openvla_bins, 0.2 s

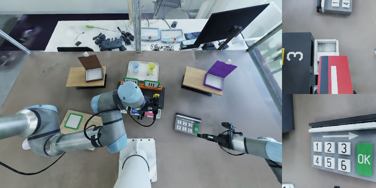R 393 281 630, -55 15 82, 80 40 46, 0. L 23 108 604, 22 38 90, -15 92 -35, 54. Camera 802, -1 -35 -94

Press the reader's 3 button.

127 127 130 128 128 128 0 128 128 128 128 128 128 42
